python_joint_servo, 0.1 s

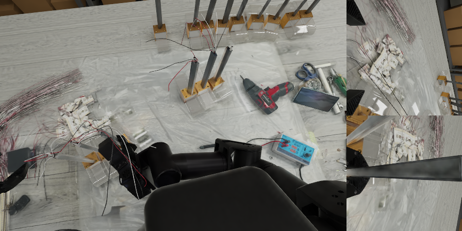R joints -29 -1 78 -108 -69 37 -78, 289 233 119, 64 36 -68, 49 -87 0, 13. L joints 18 22 66 -109 -5 26 -95, 270 546 199, 70 -40 -59, -50 -86 -1, 103. Camera 153 32 838, 27 -4 -96, -14 -99 0
right.servo_j([-0.508, -0.012, 1.360, -1.881, -1.200, 0.652, -1.360])
right.gripper.move(0.013)
left.servo_j([0.322, 0.385, 1.147, -1.908, -0.091, 0.457, -1.661])
left.gripper.move(0.103)

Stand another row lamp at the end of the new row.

right.servo_j([-0.550, -0.011, 1.379, -1.898, -1.238, 0.631, -1.388])
right.gripper.move(0.000)
